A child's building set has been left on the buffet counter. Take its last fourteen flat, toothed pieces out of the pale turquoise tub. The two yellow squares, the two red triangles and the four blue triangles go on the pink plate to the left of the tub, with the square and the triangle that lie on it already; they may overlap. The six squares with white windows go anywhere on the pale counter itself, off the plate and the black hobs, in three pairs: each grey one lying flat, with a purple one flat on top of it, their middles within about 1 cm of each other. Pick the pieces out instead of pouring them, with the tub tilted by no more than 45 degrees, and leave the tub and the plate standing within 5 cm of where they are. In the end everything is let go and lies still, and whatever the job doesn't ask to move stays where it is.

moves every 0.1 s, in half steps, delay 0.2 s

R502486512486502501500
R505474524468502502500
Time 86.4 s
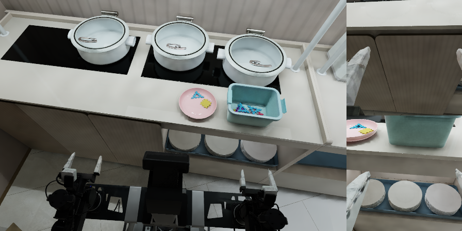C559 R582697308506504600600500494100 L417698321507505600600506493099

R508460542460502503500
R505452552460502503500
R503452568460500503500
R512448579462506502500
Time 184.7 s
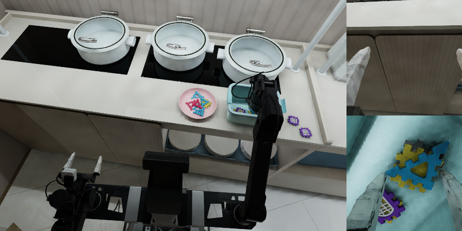C559 R605722389522597510542500409063 L417698321507505600600506493099

R500498500500500500492
R499500503500500500492
R499500498500500500492
R500500500500500500495
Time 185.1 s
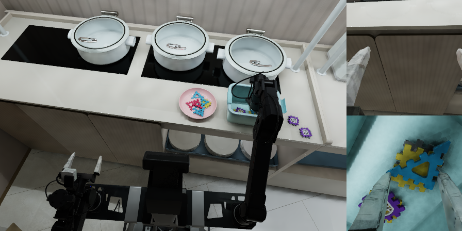C559 R605722389522597510542500409054 L417698321507505600600506493099

R499502496498500501495
R500502500500500500506
hold
hold
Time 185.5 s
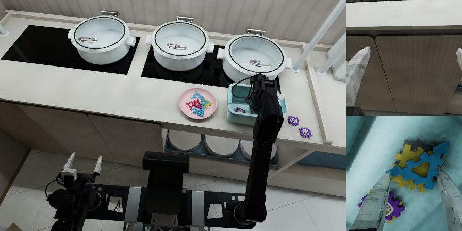C559 R605722389522597510542500409053 L417698321507505600600506493099

hold
hold
R502472510510496492504
R505446519519492484500
R495426530528484494500
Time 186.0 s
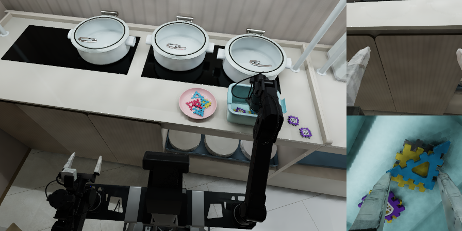C559 R605722389523597511543500410053 L417698321507505600600506493099

R482420535532478505500
R472426526530476512500
R459430512525474514500
R437430486519472510500
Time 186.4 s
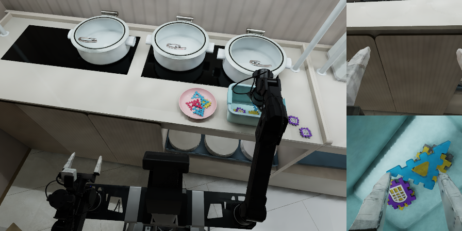C559 R603709395522593530553515417053 L417698321507505600600506493099

R419430467516470507500
R398436458510466503500
R395444462506464498500
R395458474504462494500
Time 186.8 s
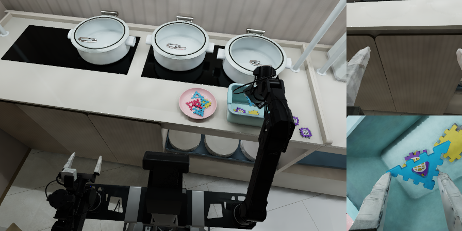C559 R590696392508589544567528431053 L417698321507505600600506493099

R399466484503460490500
R405474492503460490500
R408478501503462490500
R413496504500462489500
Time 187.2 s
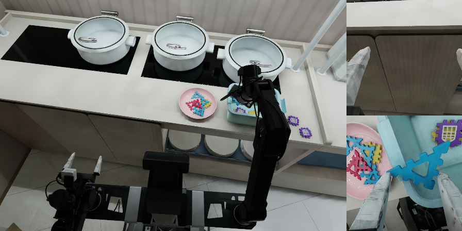C559 R570689387499588547584526453053 L417698321507505600600506493099

R416508505498462490500
R423524500496462489500
R426536499495462487500
R435554498490464487500
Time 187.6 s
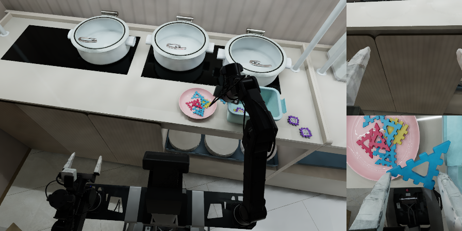C559 R553689387493589545596519477053 L417698321507505600600506493099

R442566499490464487500
R457578506489468487500
R469584508488472485500
R478582511487478488500
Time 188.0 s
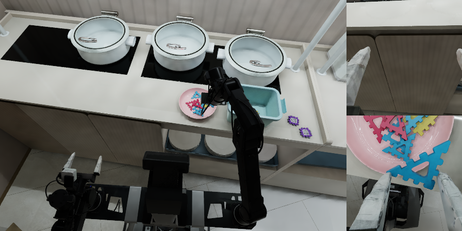C559 R542699386491592538600509502053 L417698321507505600600506493099

R485574510487482490500
R494558511491488493500
R496544512494492496500
R497532510495494498500
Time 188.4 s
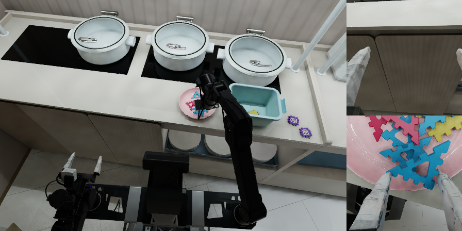C559 R538715388494596528599501517053 L417698321507505600600506493099

R497522508
R497512503497500499514
R498502501500500500512
R499500503502500499507
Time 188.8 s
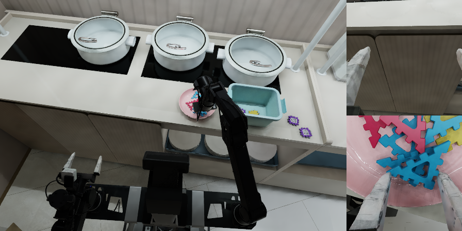C559 R537721389495597524598500520055 L417698321507505600600506493099

hold
hold
hold
hold
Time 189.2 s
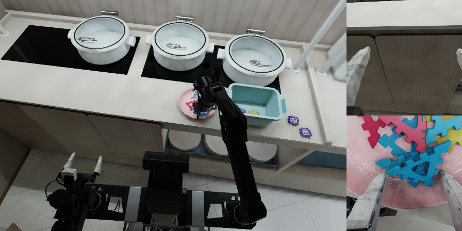C559 R537721389495597524598500520064 L417698321507505600600506493099

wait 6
R500472500507500502500
R500444500513500501500
R507412495520500501500
R509398490522500502500
R528394485520504503500
R544400481516504502500
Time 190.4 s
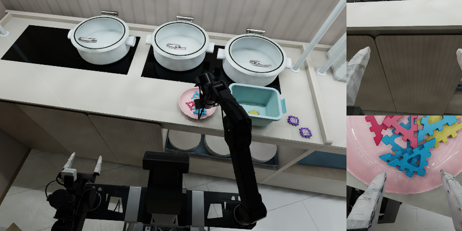C559 R538709389495594534598498519064 L417698321507505600600506493099

R567420480510506503505
R584436484506508504505
R604458485500512504513
R615478485494512502511
